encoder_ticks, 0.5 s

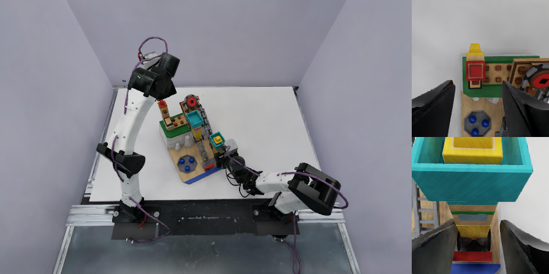R joints 54 79 16 46 28 7, 258 -71 83, 88 42 -25, 44 -90 3, 45. L joints -27 112 142 -84 -35 -43, 395 183 337, 69 29 -66, 44 -90 7, 56. Camera -173 14 950, 51 -2 -86, -1 -100 1
2661,2951,2230,2571,2362,2130,45,1742,3318,3664,1093,1646,1555,56

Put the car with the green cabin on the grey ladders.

2659,2963,2249,2585,2355,2129,46,1742,3318,3664,1093,1646,1555,55
